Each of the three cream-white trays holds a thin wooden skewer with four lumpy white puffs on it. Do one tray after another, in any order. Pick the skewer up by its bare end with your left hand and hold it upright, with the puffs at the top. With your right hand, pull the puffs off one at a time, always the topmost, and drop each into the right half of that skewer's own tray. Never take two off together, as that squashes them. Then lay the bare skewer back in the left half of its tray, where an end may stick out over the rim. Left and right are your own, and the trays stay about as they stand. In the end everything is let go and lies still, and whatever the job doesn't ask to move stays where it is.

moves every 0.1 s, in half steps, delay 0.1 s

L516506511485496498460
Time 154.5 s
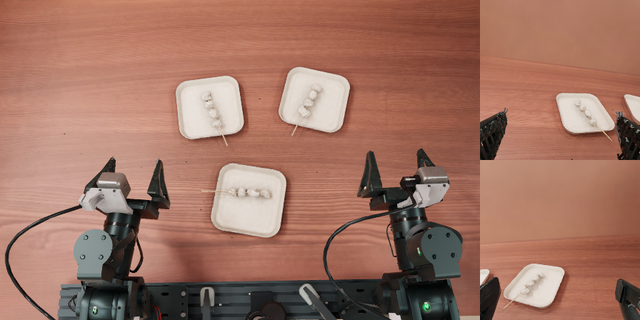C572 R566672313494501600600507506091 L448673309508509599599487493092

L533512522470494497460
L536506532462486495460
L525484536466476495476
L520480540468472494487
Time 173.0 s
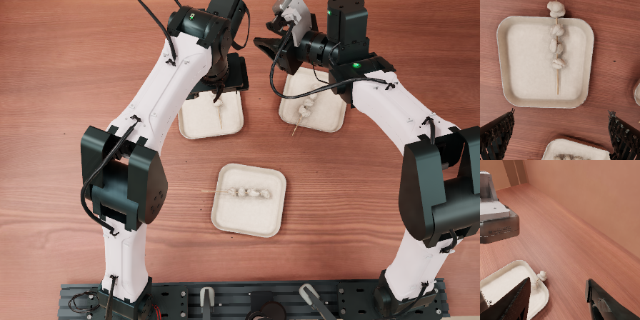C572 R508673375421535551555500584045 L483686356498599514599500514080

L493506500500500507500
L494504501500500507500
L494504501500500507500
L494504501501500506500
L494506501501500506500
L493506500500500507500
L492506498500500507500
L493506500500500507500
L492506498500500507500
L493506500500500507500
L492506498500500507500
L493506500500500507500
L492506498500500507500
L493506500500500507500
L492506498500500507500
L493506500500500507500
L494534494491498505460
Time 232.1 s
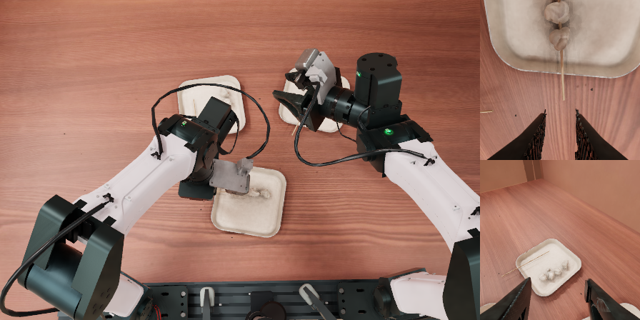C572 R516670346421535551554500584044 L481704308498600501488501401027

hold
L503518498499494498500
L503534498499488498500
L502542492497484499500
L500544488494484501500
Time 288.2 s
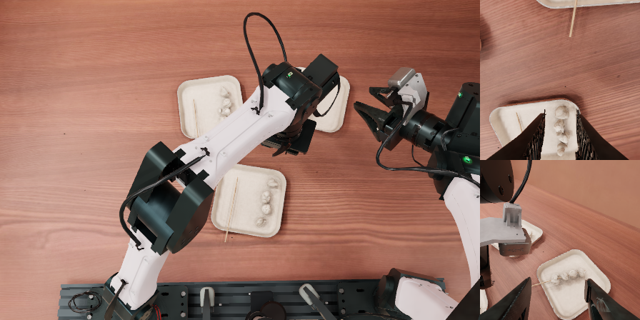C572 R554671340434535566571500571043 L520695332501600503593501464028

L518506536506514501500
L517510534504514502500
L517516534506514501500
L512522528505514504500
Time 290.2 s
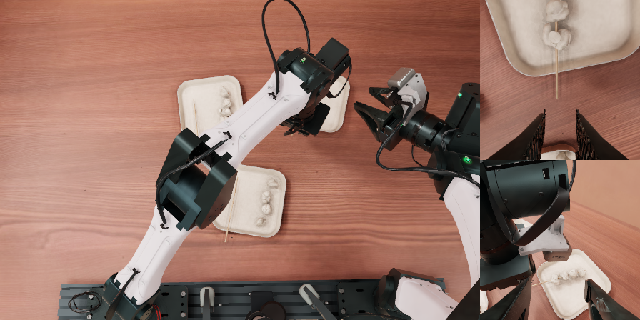C572 R554671340434535566571500571043 L527702343504600509588501452028

L493518497499504506500
L493518497499504506500
L493518497499504506500
L493518497499504506500
L493518497499504506500
L493516497499504506500
L495514496
L496508498
L498506497
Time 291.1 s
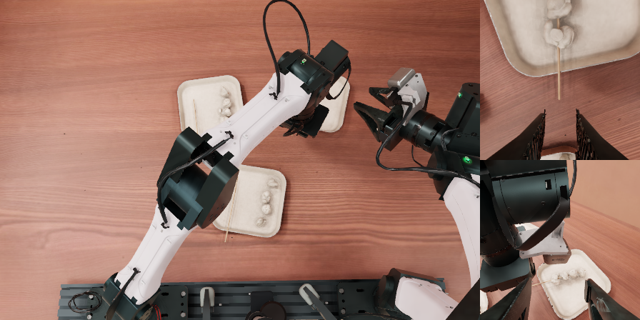C572 R554671340434535566571500571043 L527703343502600508587502451028

L498506497
L498504497
L499504498
hold
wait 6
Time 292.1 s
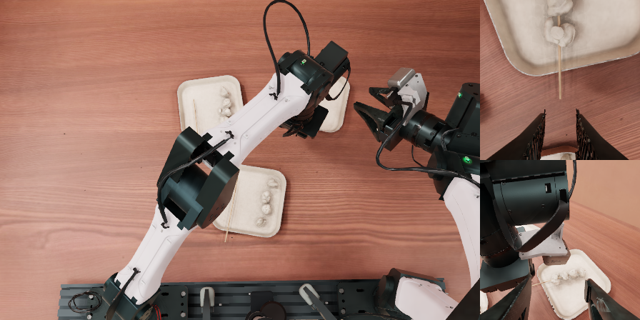C572 R554671340434535566571500571043 L526704343501600508587503450028

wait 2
L502518503500496500500
L503532508500494500500
L503540508498490501500
L498528504498492501500
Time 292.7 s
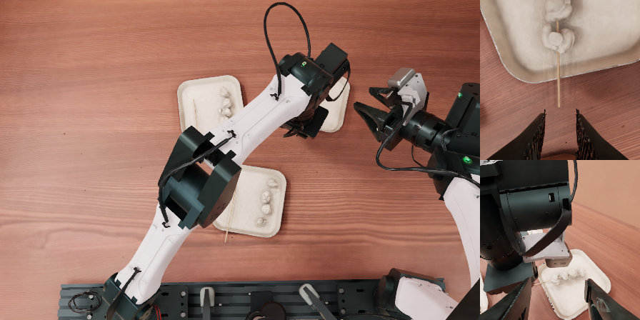C572 R554671340434535566571500571043 L527708344501600509587503450028

L498520504500490500500
L499516506500492500500
L499516506500492500500
L498516504500492500500
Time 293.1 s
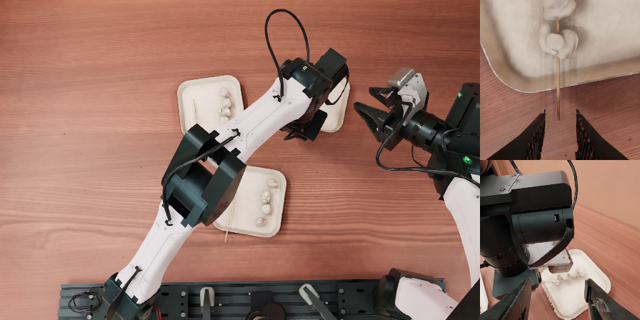C572 R554671340434535566571500571043 L527711344501600509587503451028

L498514504500492500500
L498514504500492500500
L498516504499492498500
L497516502497494499500
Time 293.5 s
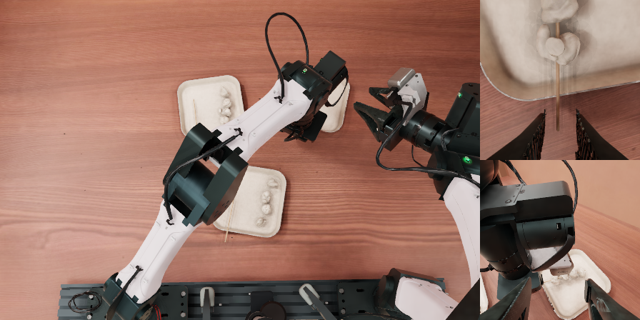C572 R554671340434535566571500571043 L528714344501600509588503452028

L496510500498494501500
L498504501499494498500
L498500501499494498500
hold
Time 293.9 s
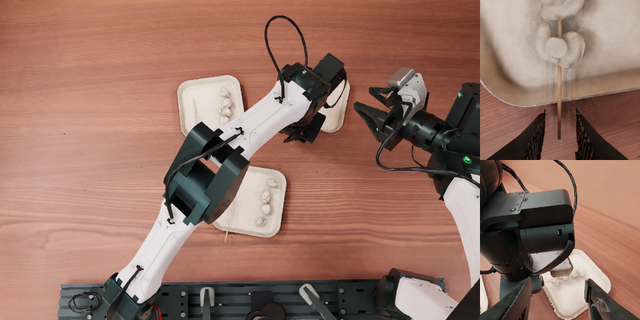C572 R554671340434535566571500571043 L527716344501600509588504452028

hold
hold
hold
hold
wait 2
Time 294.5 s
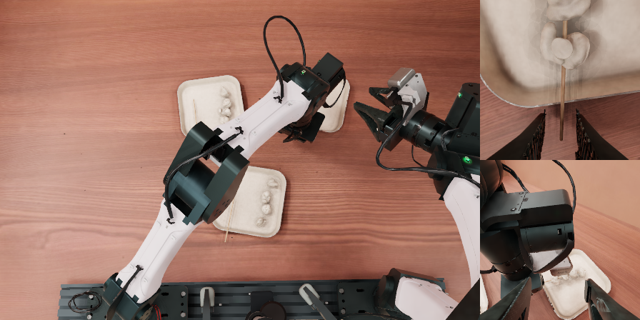C572 R554671340434535566571500571043 L527716345501600508589503454028

hold
hold
hold
hold
L503498501
L503498501
L503498501
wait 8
L503498501502500499472
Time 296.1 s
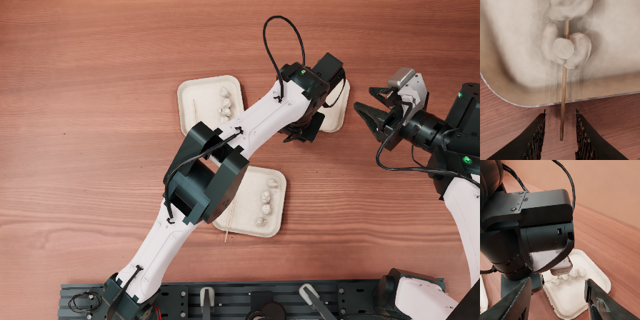C572 R554671340434535566571500571043 L527716345501600508589503455028

L503498501502500499472
L500498500500500500492
hold
hold
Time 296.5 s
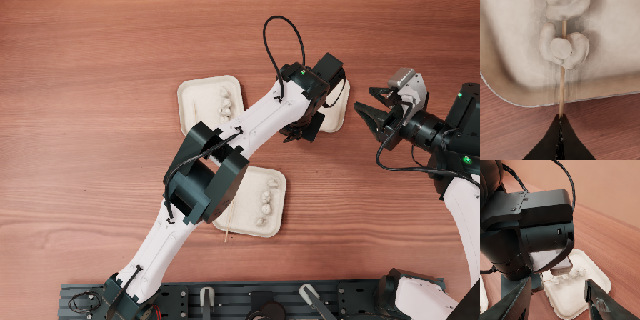C572 R554671340434535566571500571043 L527716345501600508589503455001

hold
L503476501513504490500
L503454501523508481500
L497440499530510477500
L498430504535512473500
L500432512539514471500
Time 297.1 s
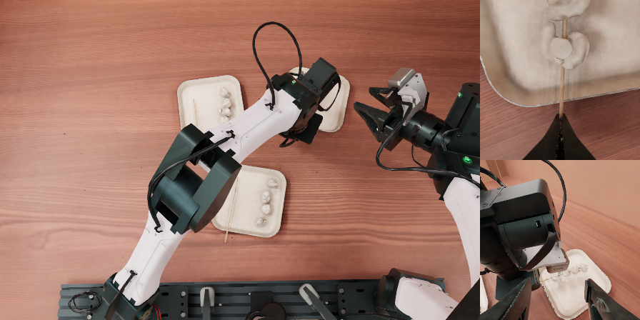C572 R554671340434535566571500571043 L528713346511597521589500454001

L496446512535516473500
L491458512534516475500
L491464512534516475500
L495462510535518476500
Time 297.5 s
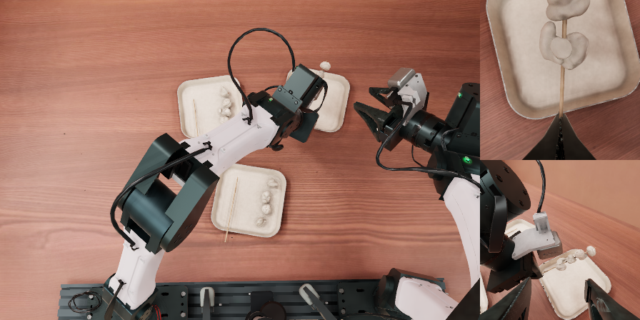C572 R554671340434535566571500571043 L528706349529587540586494449001

L496460509535518476500
L497458511536518475500
L496460509536518475500
L498462508536518475500
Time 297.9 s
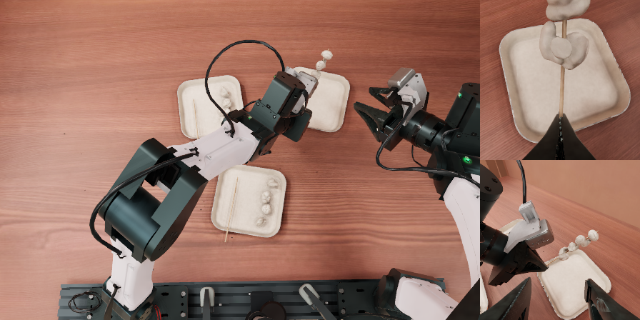C572 R554671340434535566571500571043 L528702353545571555582492443001

L500462507535518476500
L500462507535518476500
L500466507536518475500
L500476504535518476500
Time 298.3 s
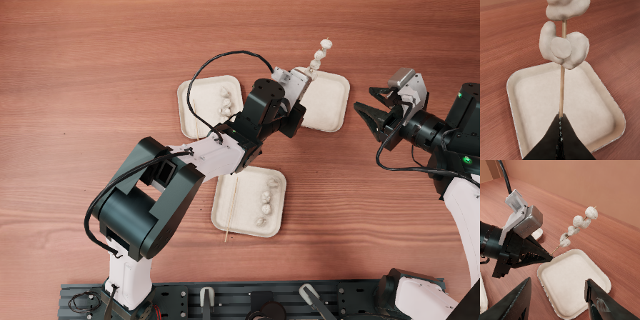C572 R554671340434535566571500571044 L528695357559547565577491437001

L499496503530518479500
R485494526507490507500 L500512500526518484500
R472488550511480514500 L500514500524516485500
R462490556509474518500 L501508502524516485500
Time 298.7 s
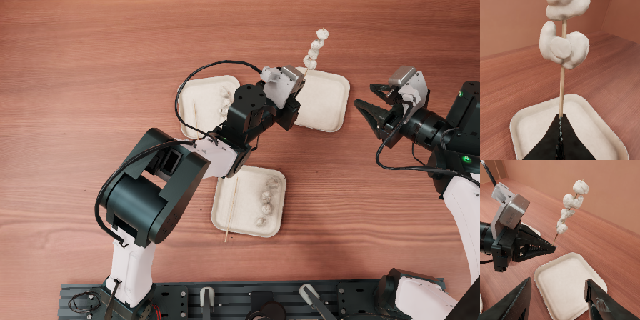C572 R554671342433532567570497571044 L528689360569521569572493431001

R454478552505472520500 L501506502524516485500
R460468530505478516500 L501510497514512492500
R464468522503482512500 L504500502515512491500
R466472521505484511500 L507482507523512484500
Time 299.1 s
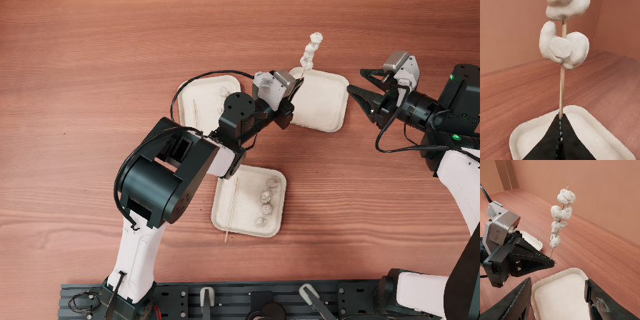C572 R551671349426525562564499577044 L527690361574507567568496426001

R465472527506484510500 L505478516528512480500
R464476525502486511500 L505486516525512480500
R464476522501486509500 L505492509515510486500
R468474520500488507500 L506498501506506494500
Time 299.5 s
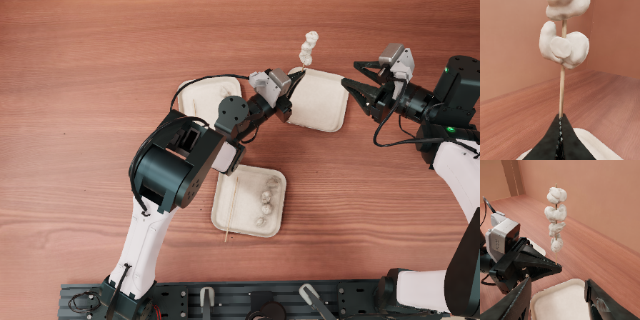C572 R547669352422521558560499580044 L527687364576487563564500423001

R471476518501490506500 L502496496
R471478518501490506500 L502492496
R470480516501492506500 L502494499
R471480518501492506500 L502494499
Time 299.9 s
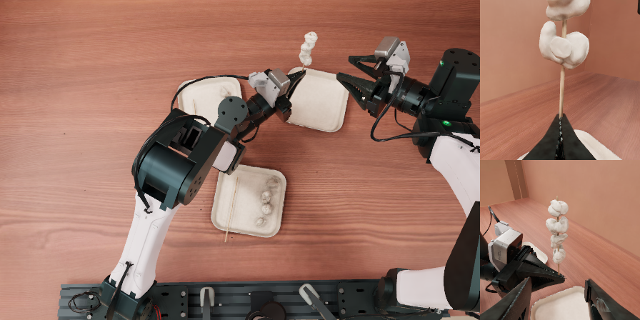C572 R545668354420520557558499582044 L528687364577487563563500423001

R474480516500492504500 L502494499
R481484514500494504500 L502494499
R483486511500494504500 L502494499
R485488509499494503500 L502494499
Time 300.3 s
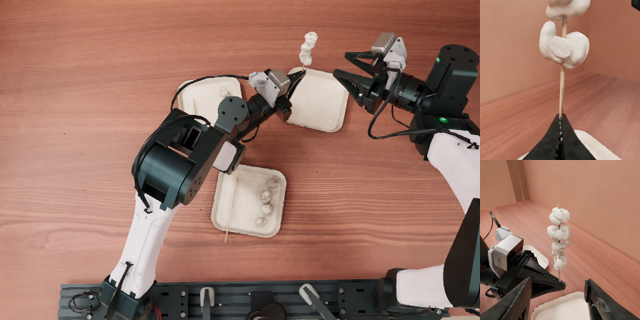C572 R544667355419519556557499582044 L528687364577486563563500422001

R484490508499494503500 L501496497
R485488509499494503500
R485490509499494503500
R485488509
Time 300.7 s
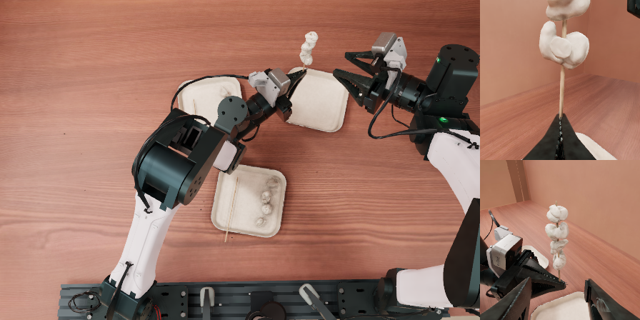C572 R544667355419519556557499582044 L528686364577485562563500422001

R484490508499494503500
R484490508499494503500
R485490509
R485488509499494503500
R485488509
R484488508502494503500
R484490508502494503500
R484490508
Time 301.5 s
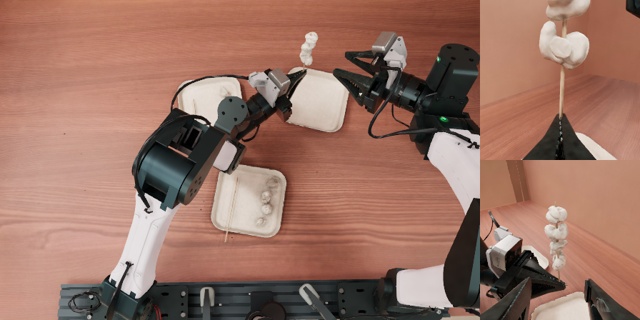C572 R544666355419519556557499582044 L528686364577485562562501422001

R484494508498494504500
R484494508498494504500
R483494506499494503500
R483492506499494503500
R484492508499494503500
R484492508499494503500
R484492508499494503500
R484492508499494503500
R484492508
R489492505
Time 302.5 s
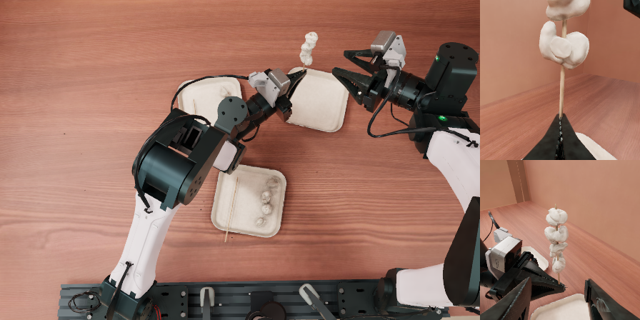C572 R543666356419518556556499583044 L528686364577485562562501422001

R492494503
R496496500
R497496502
R498496501
